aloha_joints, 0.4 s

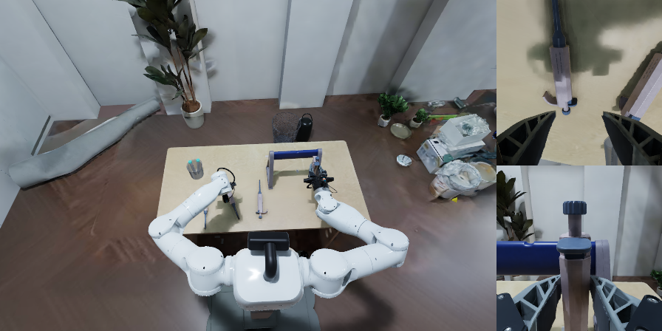R joints -27 -20 -5 -106 74 -23 -35, 568 -273 234, 99 7 -10, 7 -100 0, 26. L joints 36 -42 -24 -98 46 -21 -77, 491 214 106, 35 8 -93, -36 93 -5, 51. Camera -183 43 1381, 55 2 -83, 2 -100 -1
[0.622, -0.727, -0.428, -1.705, 0.811, -0.371, -1.342, 0.65, -0.470, -0.350, -0.088, -1.843, 1.300, -0.395, -0.619, 0.33]

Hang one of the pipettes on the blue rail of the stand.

[0.557, -0.809, -0.377, -1.646, 0.670, -0.355, -1.438, 0.67, -0.470, -0.352, -0.085, -1.846, 1.296, -0.401, -0.622, 0.00]
